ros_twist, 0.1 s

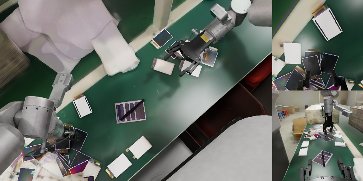R 304 -242 138, 0 100 -9, 100 0 0, 60. L 361 139 57, 1 0 -100, -72 -69 0, 51. Camera 138 54 844, 24 -20 -95, -65 -76 0

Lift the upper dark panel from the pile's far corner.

right_twist: {linear: {x: 0.000, y: 0.000, z: 0.000}, angular: {x: 0.00, y: 0.00, z: 0.00}}
right_gripper: {position: 0.060}
left_twist: {linear: {x: 0.026, y: 0.029, z: 0.003}, angular: {x: -0.01, y: 0.00, z: 0.12}}
left_gripper: {position: 0.050}
